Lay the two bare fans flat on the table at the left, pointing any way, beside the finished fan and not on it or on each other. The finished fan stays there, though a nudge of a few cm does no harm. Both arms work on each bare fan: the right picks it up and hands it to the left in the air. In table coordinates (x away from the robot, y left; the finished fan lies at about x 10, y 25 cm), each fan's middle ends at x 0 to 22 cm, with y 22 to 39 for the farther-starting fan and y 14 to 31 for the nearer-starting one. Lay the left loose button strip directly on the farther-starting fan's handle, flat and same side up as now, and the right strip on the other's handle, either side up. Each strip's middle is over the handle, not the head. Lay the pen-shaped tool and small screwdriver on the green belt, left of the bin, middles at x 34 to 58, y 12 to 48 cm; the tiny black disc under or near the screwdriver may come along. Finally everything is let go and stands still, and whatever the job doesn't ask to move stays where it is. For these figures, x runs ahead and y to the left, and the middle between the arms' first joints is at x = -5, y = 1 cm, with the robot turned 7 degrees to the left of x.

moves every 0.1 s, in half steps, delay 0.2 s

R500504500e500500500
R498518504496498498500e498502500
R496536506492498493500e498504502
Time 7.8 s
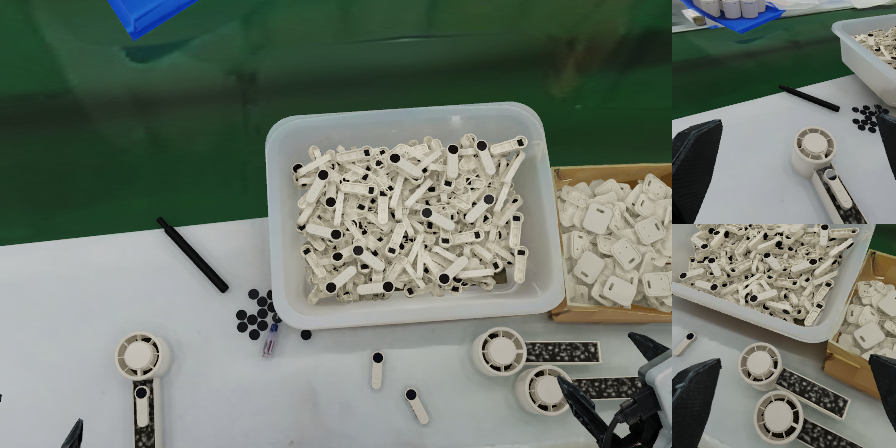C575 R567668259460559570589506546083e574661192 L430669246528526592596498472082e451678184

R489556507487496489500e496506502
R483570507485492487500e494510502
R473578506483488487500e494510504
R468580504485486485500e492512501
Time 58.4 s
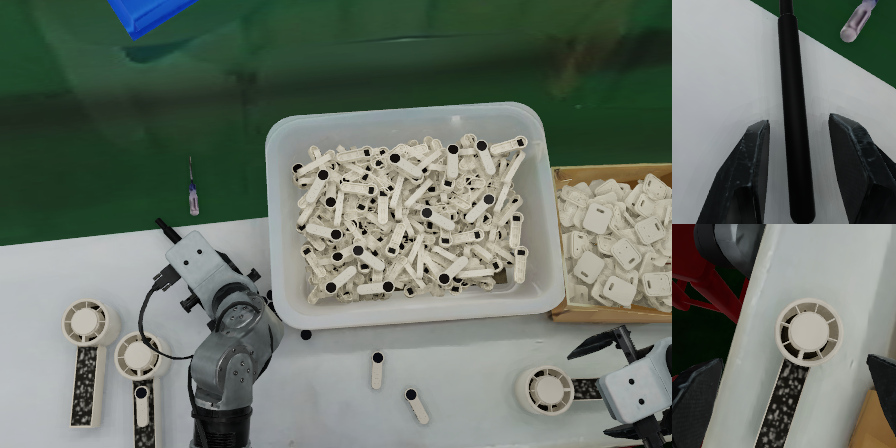C575 R572689249448583479465501594080e583629226 L459714292454570554576500565023e471685223

L498502498500500502490
L496502498500500502490
L496502498500500502490
L496490504
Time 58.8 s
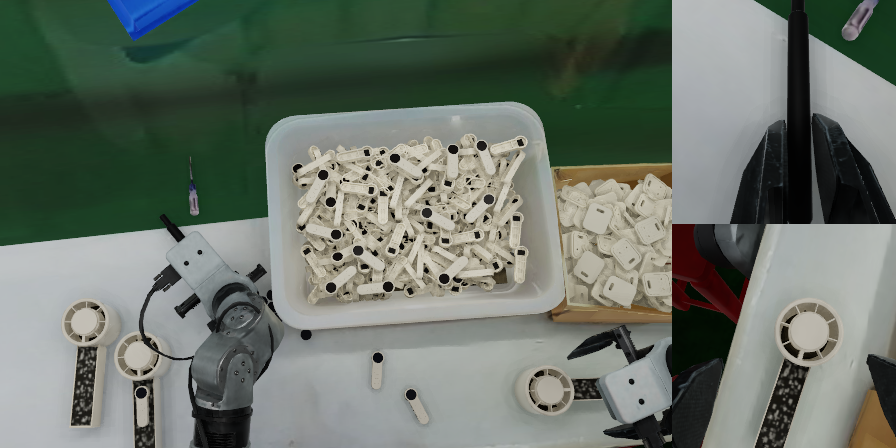C575 R572689249448583479465501594080e583629226 L459714292454570554576500565011e471685223

L493480510
L493474512
L491472515500496500490
L489474515500494500490
L487478513502494500490
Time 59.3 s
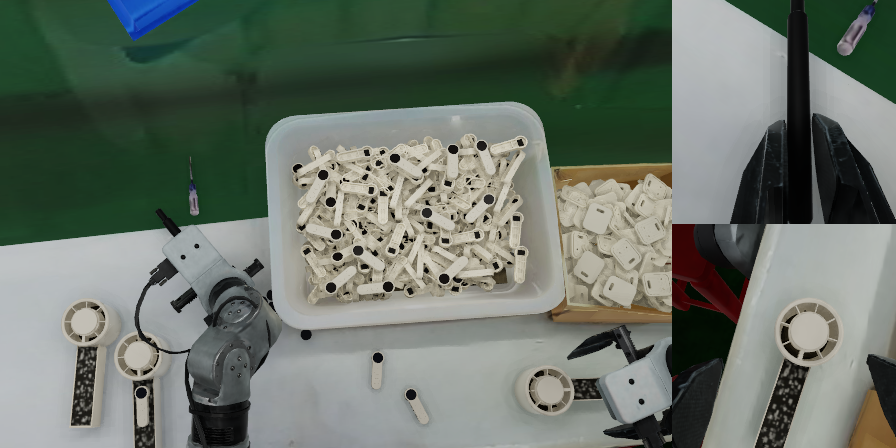C575 R572689249448583479465501594080e583629226 L458711293453570554576500565011e471684225

L494492506
L498496502
L500496502
hold
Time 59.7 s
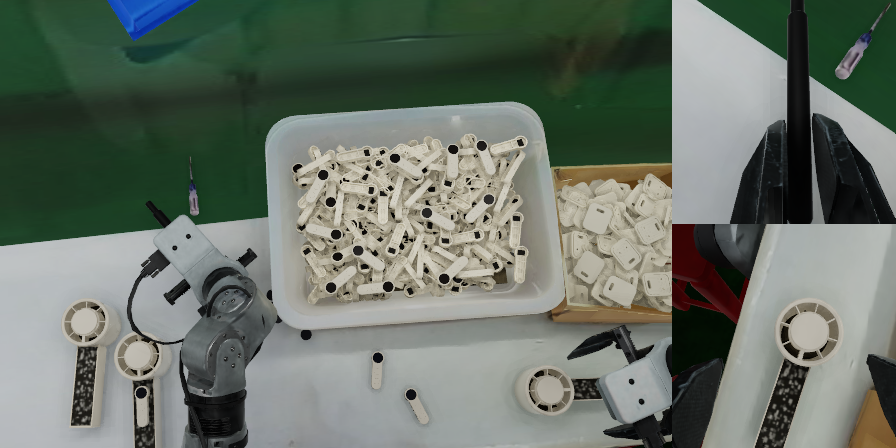C575 R572689249448583479465501594080e583629226 L456708295451569553574500568011e471683227

L502496504
L502496504
hold
hold
hold
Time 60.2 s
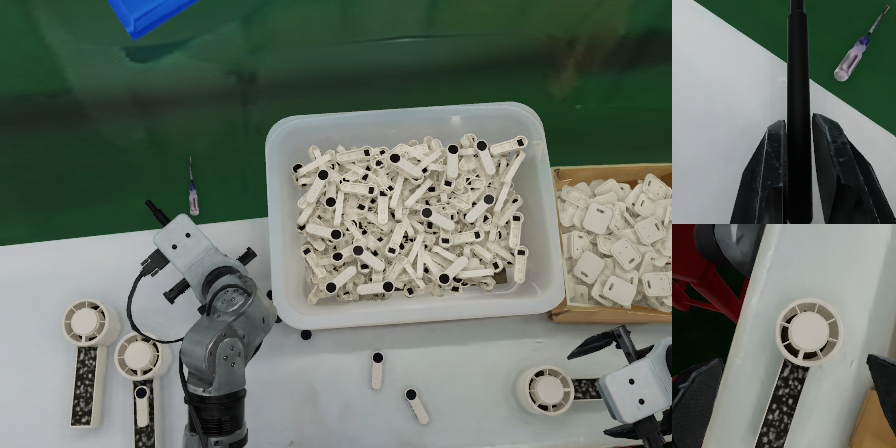C575 R572689249448583479465501594080e583629226 L456708295451569553574500568011e471683228

L497500508500502500490e498498506
L490502525500508502490e489492515
L480506549502514506490e480486529
L469508566501520508490e469478540
L454508573501522508490e464470547
L446506574502522506490e462464549
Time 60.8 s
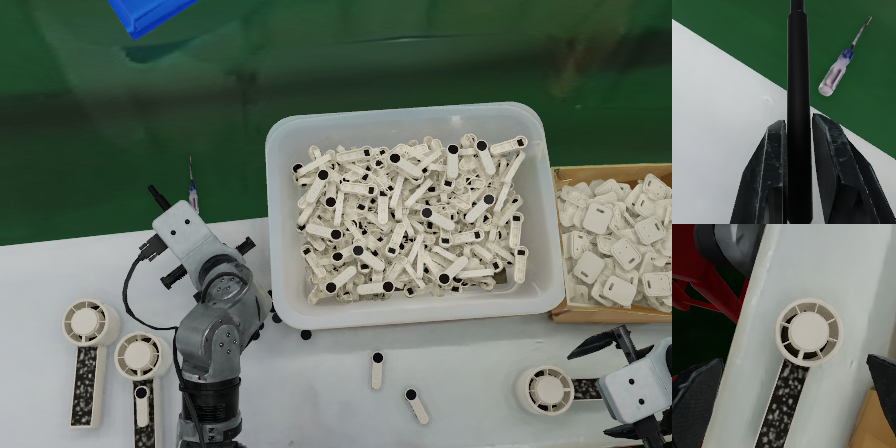C575 R572689249448583479465501594080e583629226 L456707299454569556577500564011e470682230

L445504566500520502490e464460547
L450500554500518500490e469460542
L457498539500514498490e474466532
L470498524500508498490e482476521
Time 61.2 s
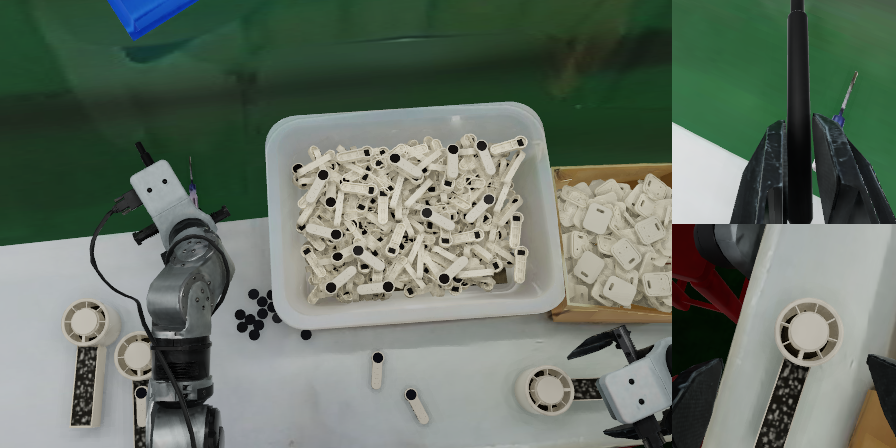C575 R572689249448583479465501594080e583629226 L448708313460566563585501552011e463675239

L481498513e491486511
L490496505
L490492505
L490490505
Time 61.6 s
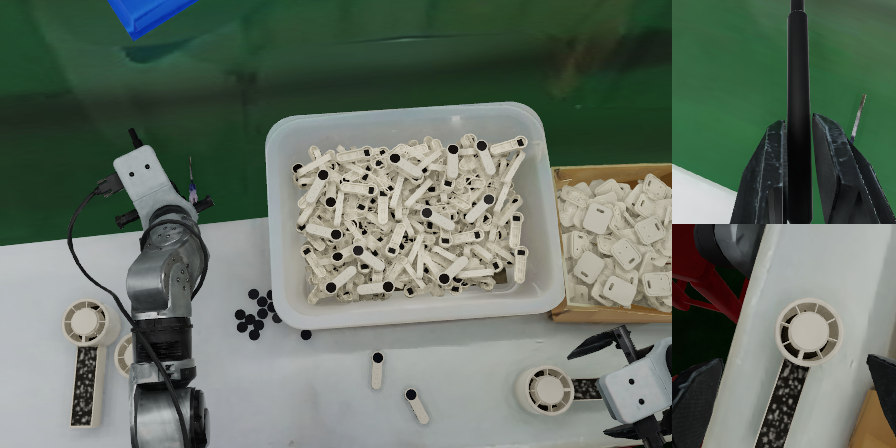C575 R572689249448583479465501594080e583629226 L444709317466568565589500546011e460671243

L490490505
L490490505
L490490503
L490488503
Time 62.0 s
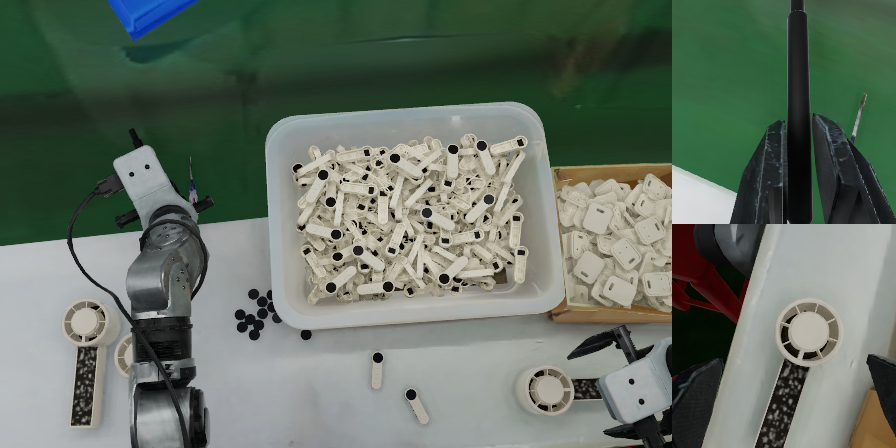C575 R572689249448583479465501594080e583629226 L444709317466568565589500546011e460671243

L492488505
L490490505
L490490503
L490490503
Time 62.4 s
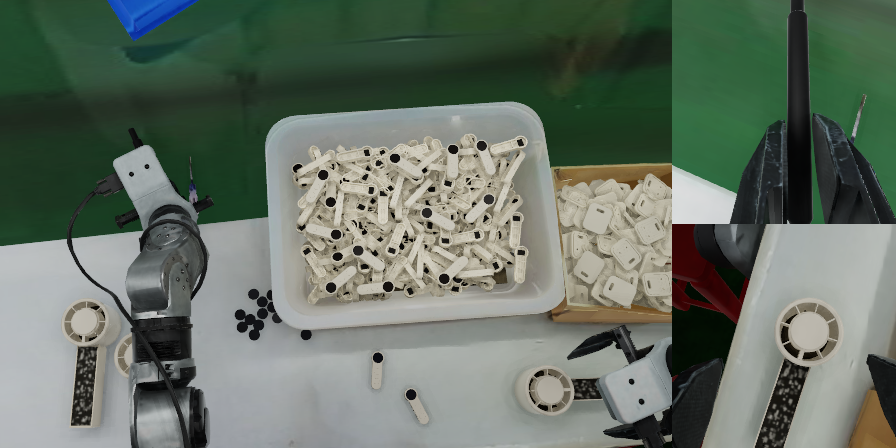C575 R572689249448583479465501594080e583629226 L444709318466568565589500546011e460671243

L492490503
L492490505
L489502507500506502490
L489514509498514502490
L489522511496518500490
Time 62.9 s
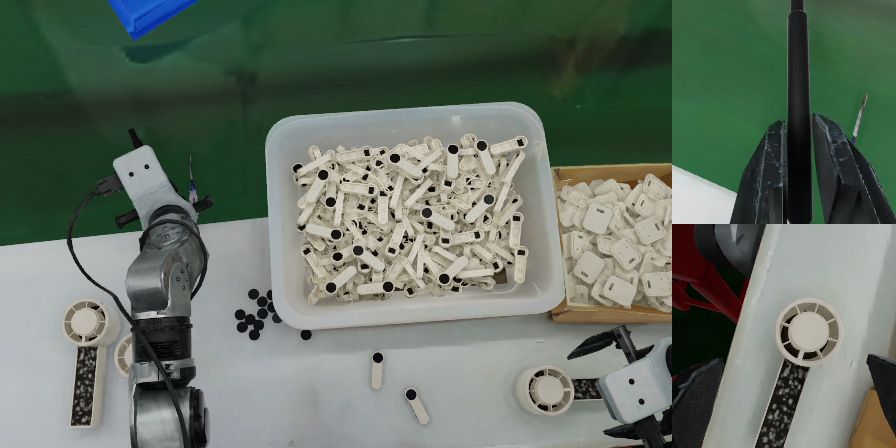C575 R572689249448583479465501594080e583629226 L444709318467568565589500546011e460671243

L491522511496518500490
L491514509498514500490
L492514505500506502490
L492512505
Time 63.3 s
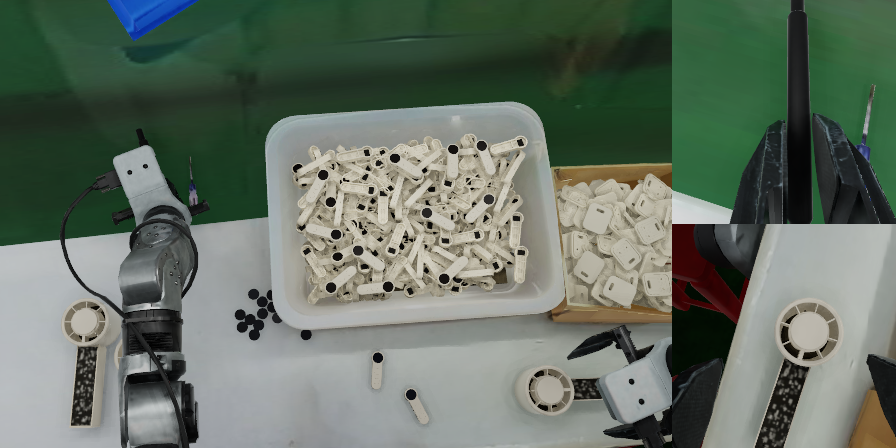C575 R572689249448583479465501594080e583629226 L443713319474571566593500537011e458669245

L492504505
L496502506
L498502506
L498500504502502500523
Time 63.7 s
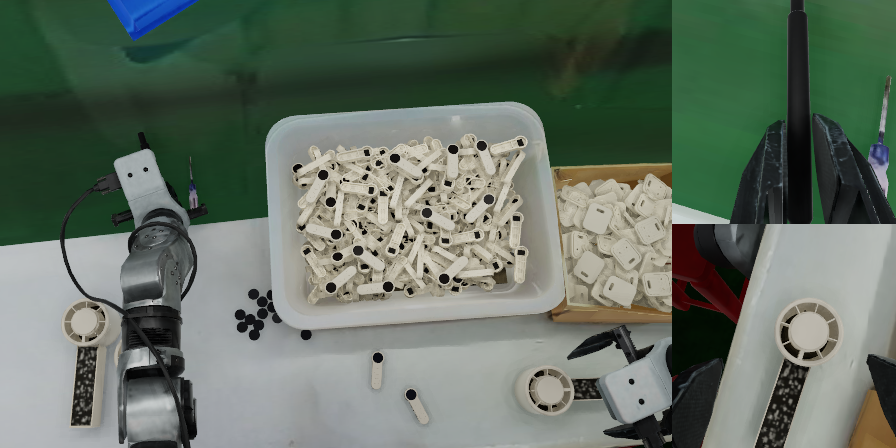C575 R572689249448583479465501594080e583629226 L443716319475571566593500536011e458667246

L498500502500502500523
L498498502500500500517
L494498502
L494496502
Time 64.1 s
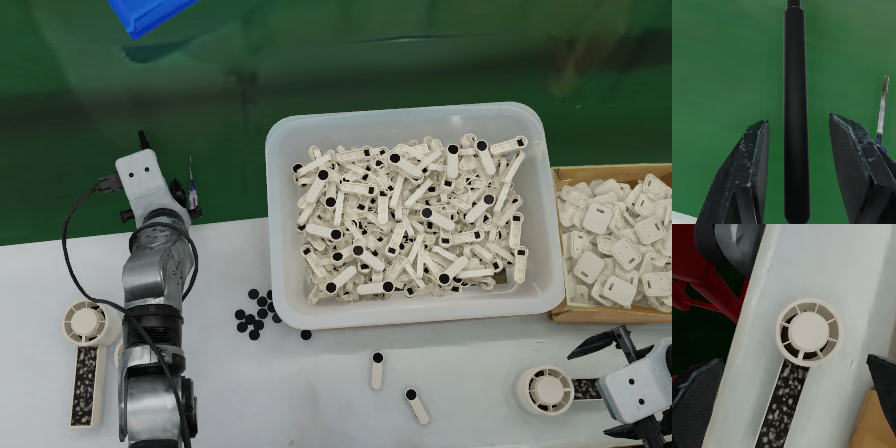C575 R572689249448583479465501594080e583629226 L443717319476571567594499535031e458667246

L496496502
L496496502
L496484502
L496472502
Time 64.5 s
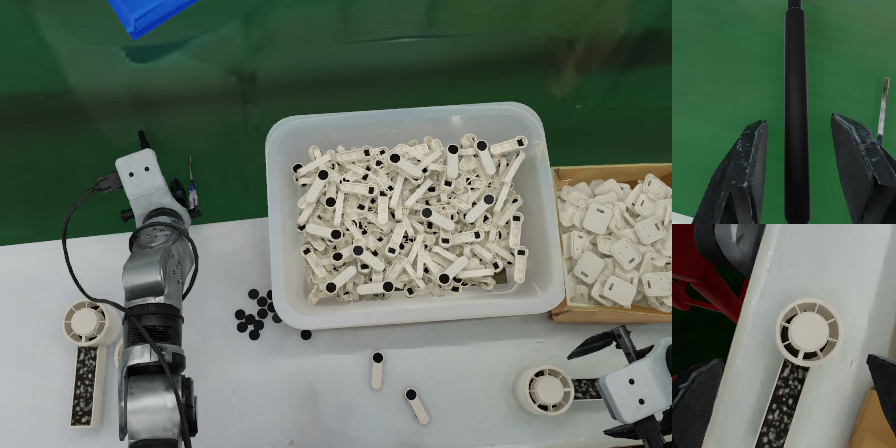C575 R572689249448583479465501594080e583629226 L443717319475570567594499535032e458667246

L496462502
L496466500506514502500
L500472496510530503500
L504474496514542503500
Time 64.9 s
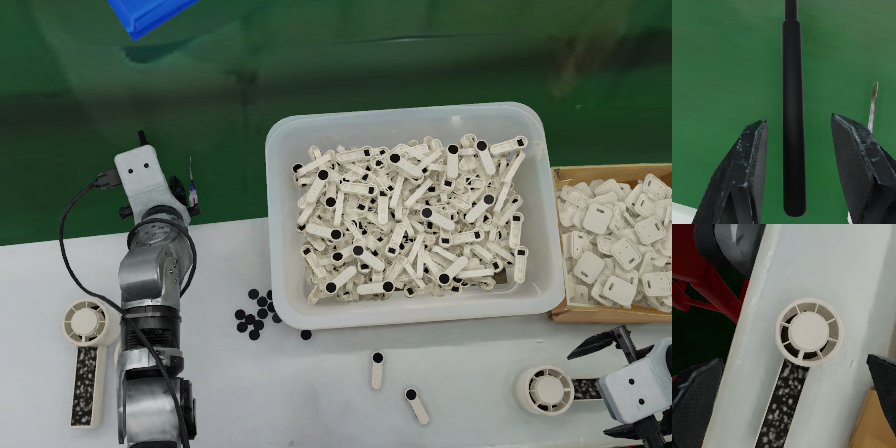C575 R572689249448583479465501594080e583629226 L443714319475571566594501534032e458667245

L512470499516544503500
L510476503512530501500
L504482504506514500500
L498488506
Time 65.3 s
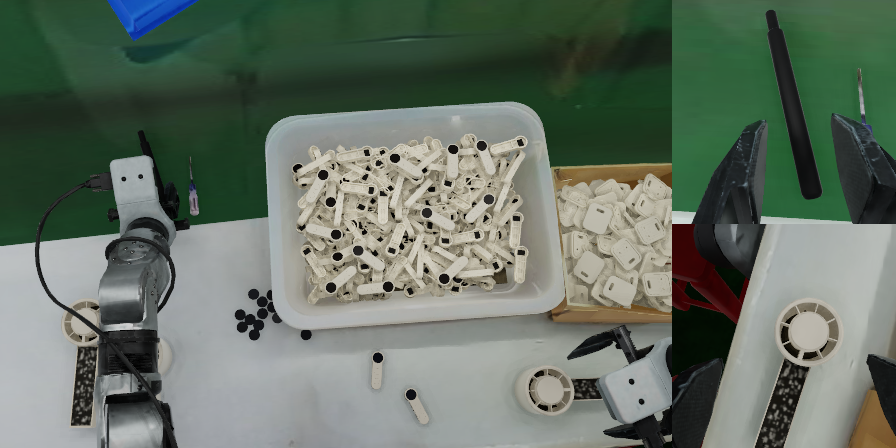C575 R572689249448583479465501594080e583629226 L444711317490567574599501513032e452671240

L492490503
L492488503
L490488503
L490488505
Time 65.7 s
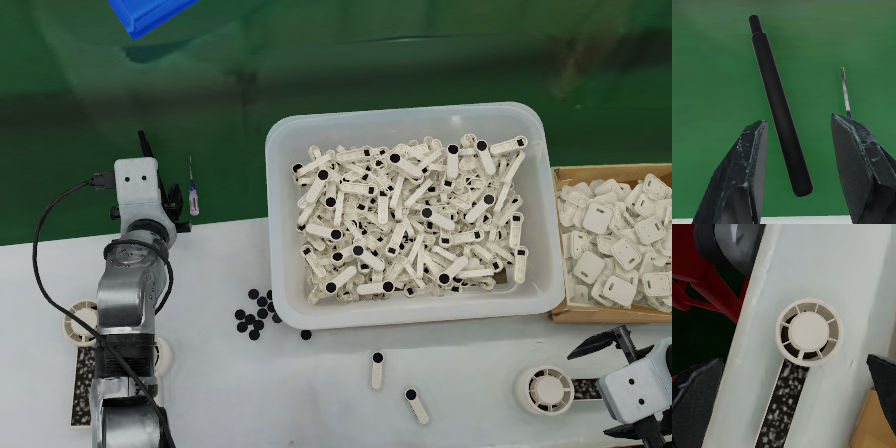C575 R572689249448583479465501594080e583629226 L445711317494566575600500508032e451671239

L490490503
L490490503
L490490503
L490490503
L490490503
L492492503
L494494504
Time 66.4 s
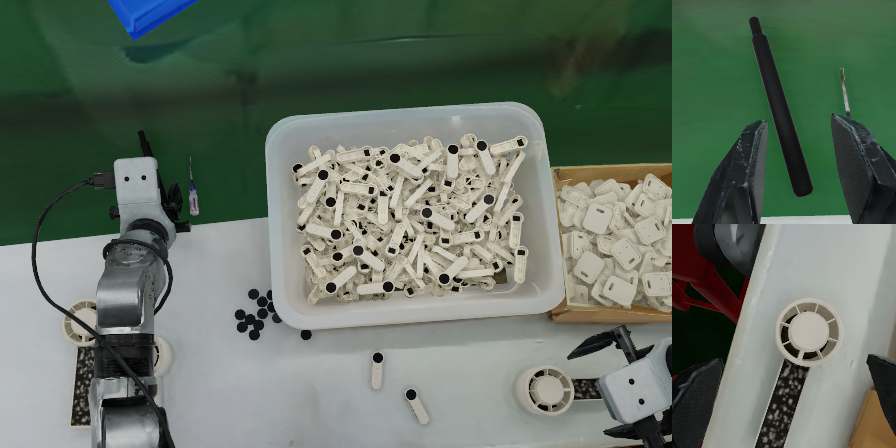C575 R572689249448583479465501594080e583629226 L445710317494566575600501508032e450671239

L496496504
L498496502
hold
hold
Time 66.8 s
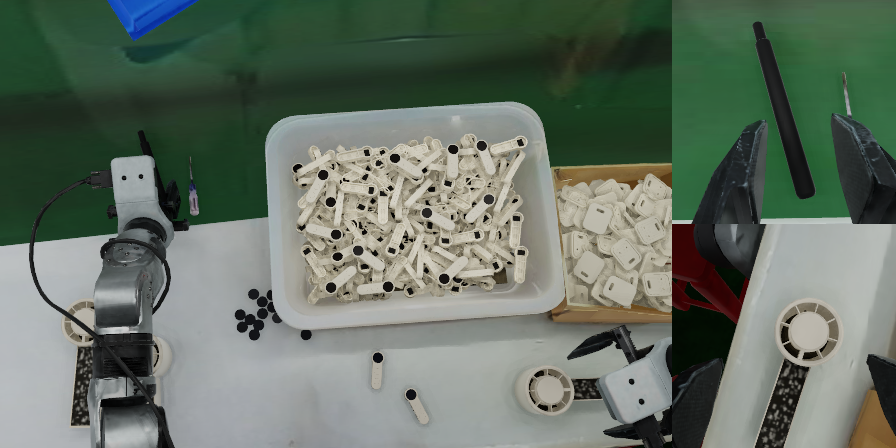C575 R572689249448583479465501594080e583629226 L444710318493565575600500509032e450671239

L502496504504502500500e500500500
L519484513508510501500e502500502
L546466527516522505500e506498506
L577448538521538508500e509496511
L613428545529554510500e513494515
L646414539535568515500e517492517
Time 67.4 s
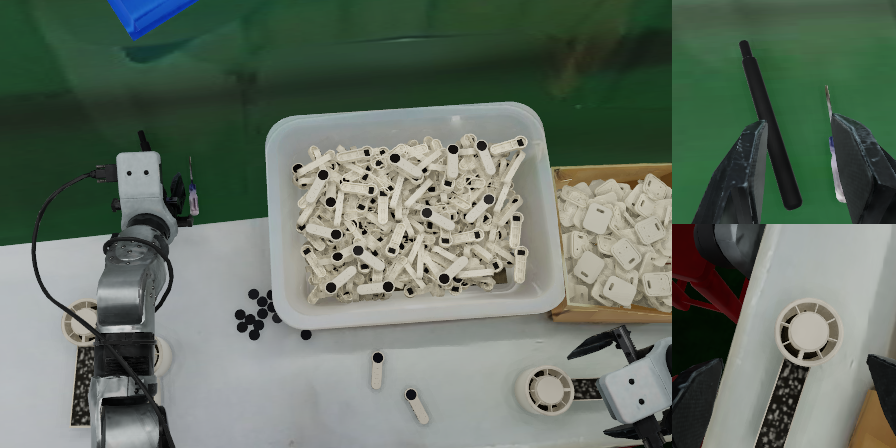C575 R572689249448583479465501594080e583629226 L448706320499561579600501501032e451671240

L675406523539580519500e519490517
L700404501543592521500e521490520
L721408468542604525500e523486520
L732422431542614531500e526486522
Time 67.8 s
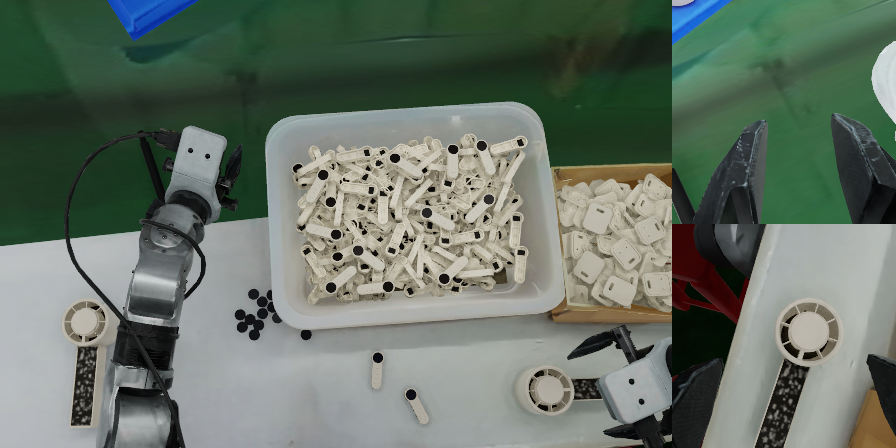C575 R572689249448583479465501594080e583629226 L473692326528546584592512463032e453669242

L729440391541620539500e526484522
L711466353539624547500e529484520
L679496325538626555500e527482520
L641526306536626561500e529482518
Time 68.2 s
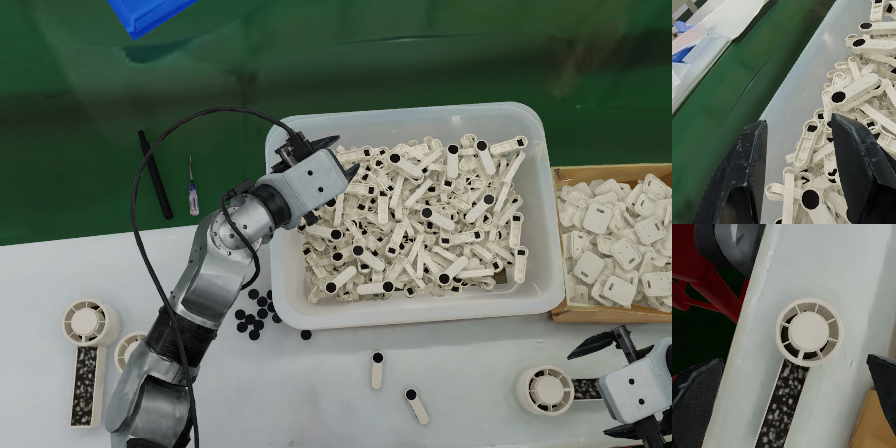C575 R572689249448583479465501594080e583629226 L507680318568537564553535423032e457667246

L595550301535622569500e527482516
L548568311535616573500e527484514
L507578330537610575500e527484514
L470582359539602575500e525484512
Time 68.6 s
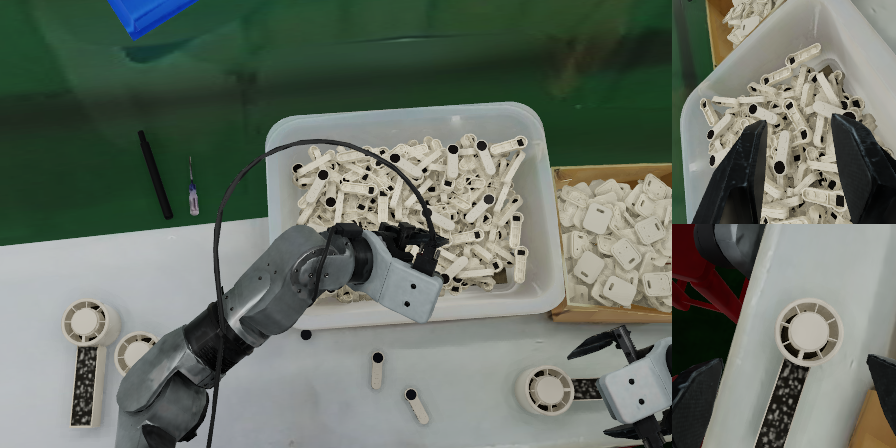C575 R572689249448583479465501594080e583629226 L534683282579561508463557427032e461663249

L446576392539592575500e523486510
L432566423537580571500e521486508
L428552448535570563500e519488507
L432540471532558555500e516490505
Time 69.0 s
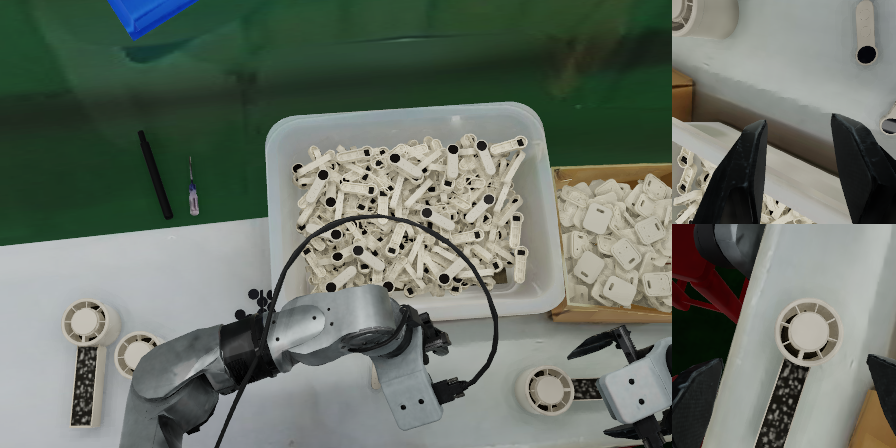C575 R572689249448583479465501594080e583629226 L529696259540590486410537479032e465660252

L443528486529546544500e514494503
L458516495522534532500e512496503
L476508500515520519500e506498500
L492502501505510508500e506500500
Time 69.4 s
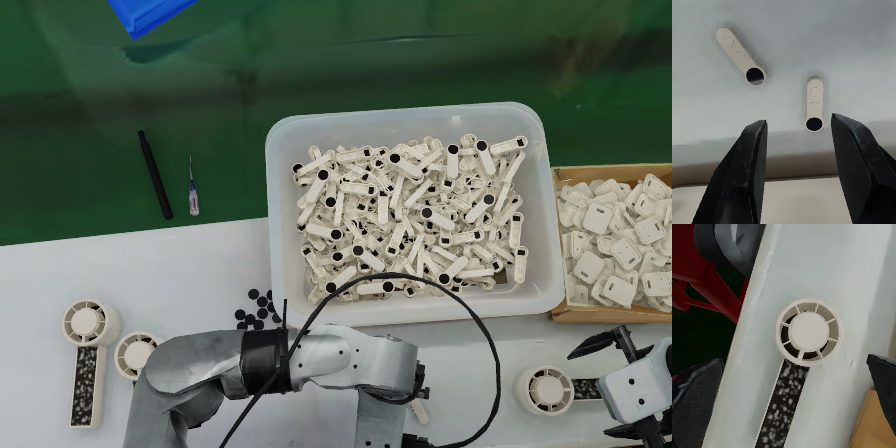C575 R572689249448583479465501594080e583629226 L517703253506600496402507517032e468658253

hold
L506498502
L506498502
L506498502
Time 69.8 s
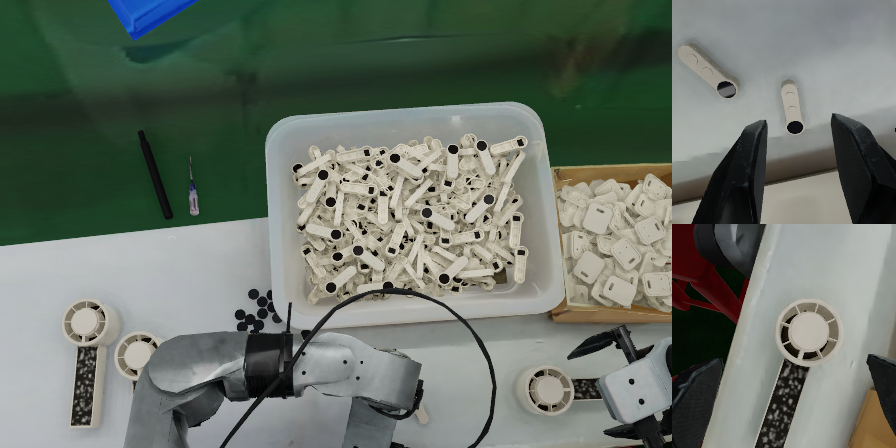C575 R572689249448583479465501594080e583629226 L515703253499600501403499525032e468657253

L506498502
L506498502
L506498502
L506498502
L504498500
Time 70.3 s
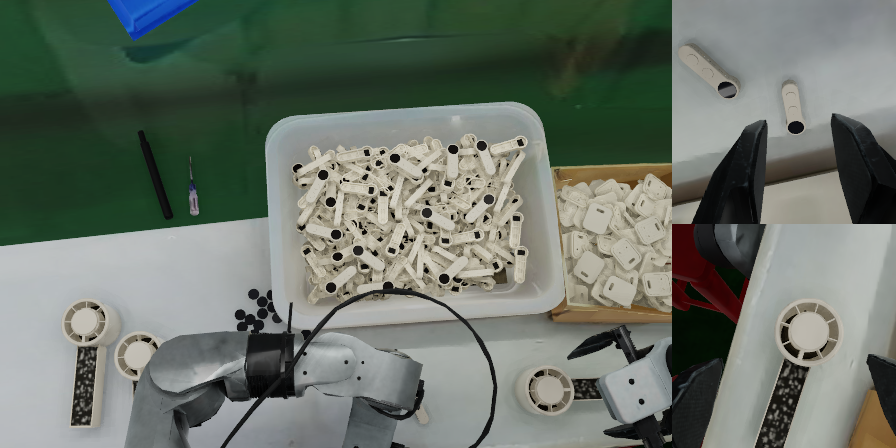C575 R572689249448583479465501594080e583629226 L515703253499600501403499525032e469657253

hold
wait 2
L504510504506496496500
L503522508510492495500
L503530512514492495500
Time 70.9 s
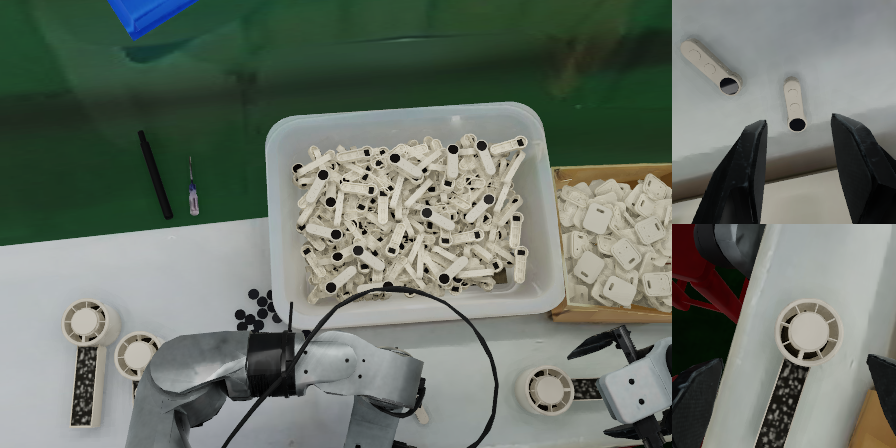C575 R572689249448583479465501594080e583629226 L515703253500600501403499524032e469657253

L503534514516492495500e498492504
L501534514518492497500e500486506
L499526508512494499500
L500526504506496498500
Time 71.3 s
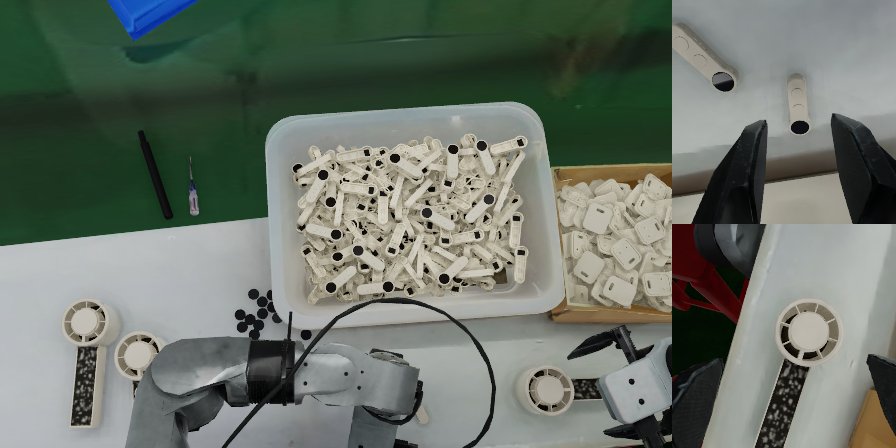C575 R572689249448583479465501594080e583629226 L516708255502600509402500520032e468659252

L502526502
L500526502e508490505
L500522502e510484507
L498514500500498502468
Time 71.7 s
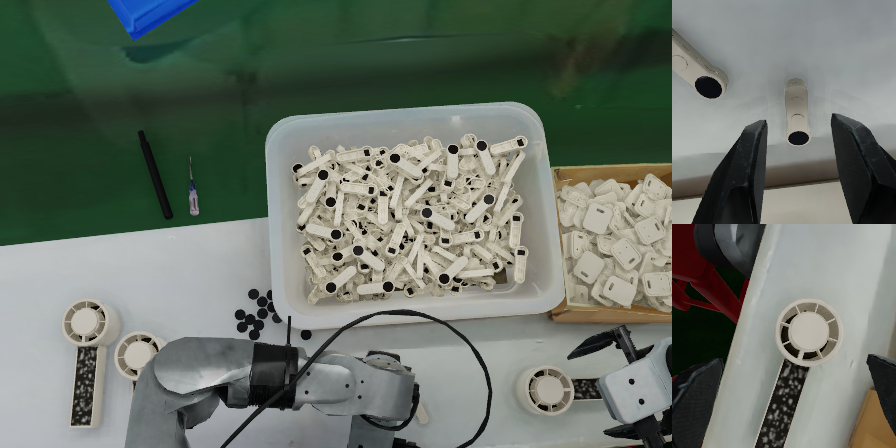C575 R572689249448583479465501594080e583629226 L516712256503599514402500518032e468658253

L498510494496498502468
L500502498498498500481
L500502498498500500489
L500502500500500500489
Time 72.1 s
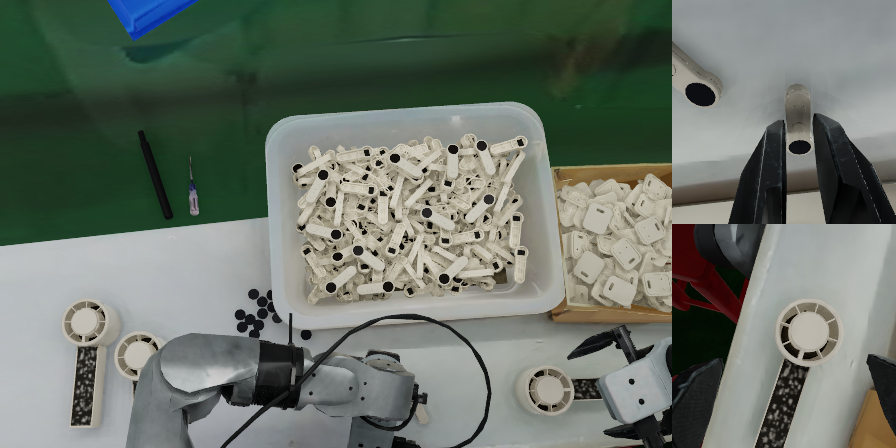C575 R572689249448583479465501594080e583629226 L516714257502599514402500517012e469656254

L500502500500500500489
L494492504
L489484509
L487476513
L491470509500506498490
L496466504502514498490e491462511
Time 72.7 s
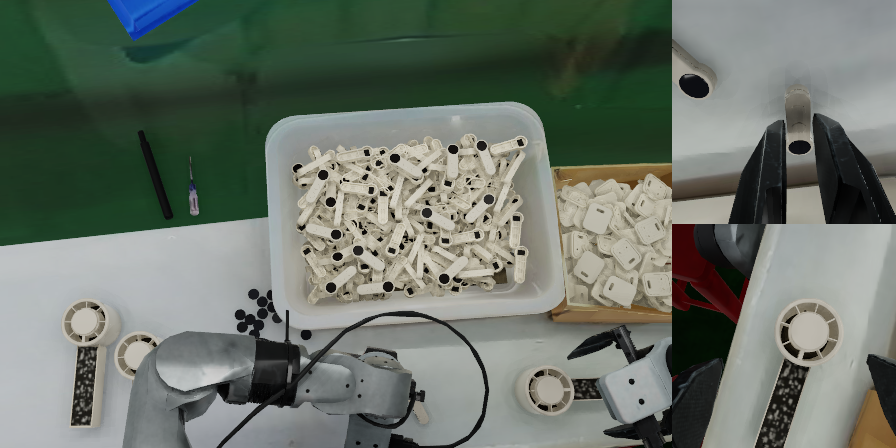C575 R572689249448583479465501594080e583629226 L515713258503599515402500518012e469655254

L498464500504518496490e493456512
L498470496504518498490
L496474494502518498490
L498470496504518496490
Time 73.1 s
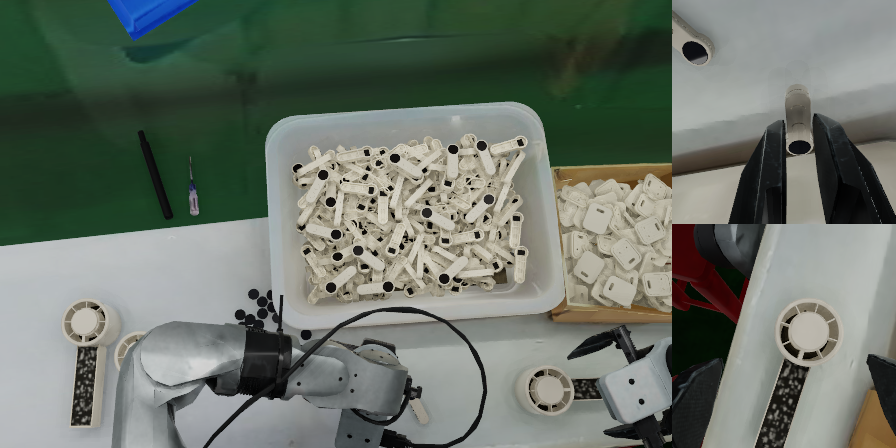C575 R572689249448583479465501594080e583629226 L514707260505598518403500524012e467649256

L498466500506518496490
L500468500506516496490
L500468500506518496490e494462504
L500466502504518496490e492460503
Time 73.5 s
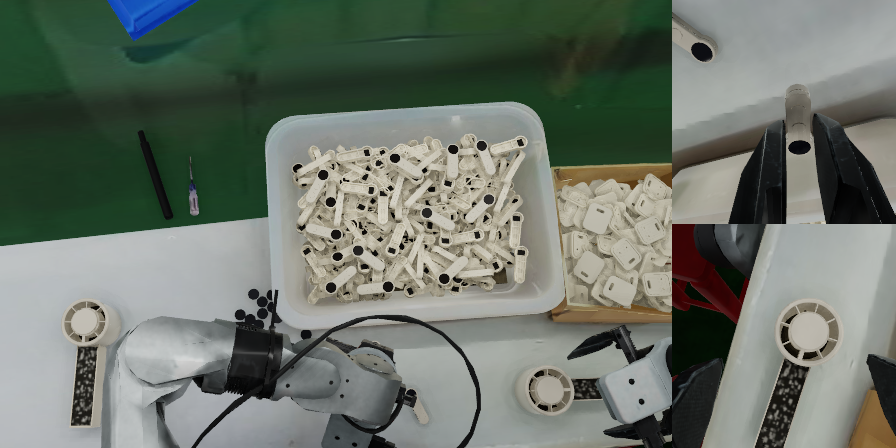C575 R572689249448583479465501594080e583629226 L514701259508598520407500535012e465644257

L498466500504518496490
L496472498502516498490
L498468500504516496490
L500466500506518496490
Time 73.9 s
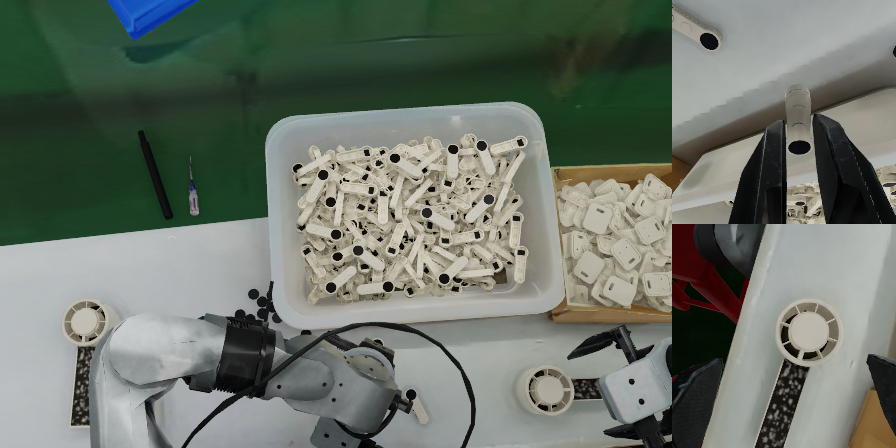C575 R572689249448583479465501594080e583629226 L513695260512597523411500546012e463639257

L500466502506518496490
L500468502504516496490
L500480500502510496490
L500490500
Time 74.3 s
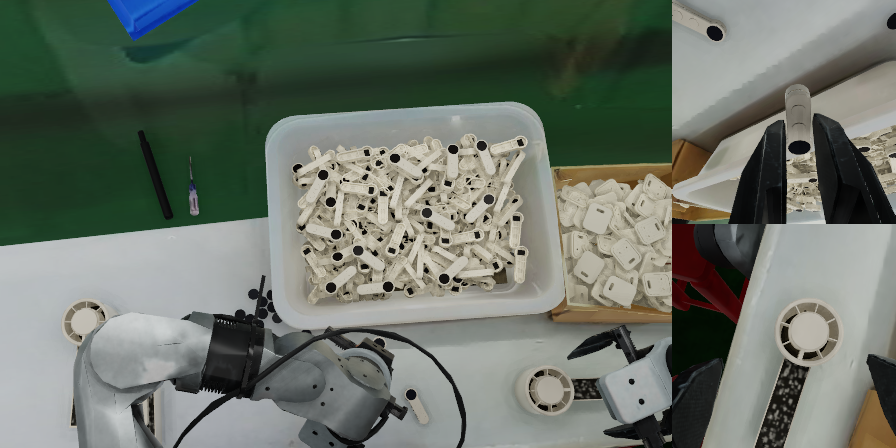C575 R572689249448583479465501594080e583629226 L513691260516595525416500554012e462635257

L500496500
L500496504
L500498504
L500498506
